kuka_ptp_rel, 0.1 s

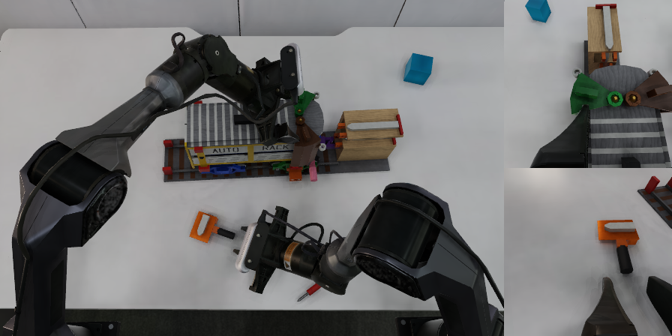R joints 58 125 -29 -1 -51 -16, 190 23 26, 35 67 -65, 93 -34 15, 40. L joints -31 128 -106 -40 57 75, 387 -67 186, 1 -63 -77, -100 -3 2, 89. Camera 11 5 845, 38 0 -92, -2 -100 -1

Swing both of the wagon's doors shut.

R: PTP_REL {A1 -0.29, A2 -0.60, A3 0.60, A4 -0.49, A5 0.04, A6 0.35}
R: GRIP(40.0)
L: PTP_REL {A1 -0.13, A2 0.12, A3 -0.20, A4 0.06, A5 -0.02, A6 -0.17}
L: GRIP(89.5)
